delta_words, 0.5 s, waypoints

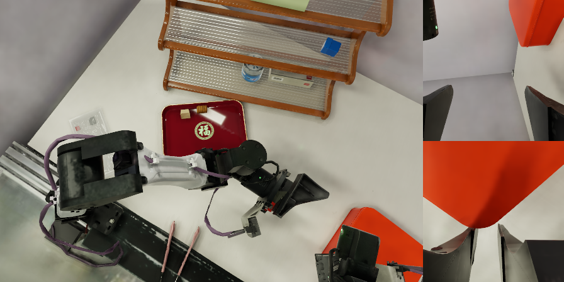R 273 711 -115, 38 92 1, 7 -2 -100, 22. L 221 610 46, 83 12 -54, -10 99 8, 86. Camera 761, 0 96 27, 100 0 0

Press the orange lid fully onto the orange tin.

R right 15 up 3 away 10 tipaway 1 ccw 1 tipleft 1 close 1 L down 1 ccw 1 close 1
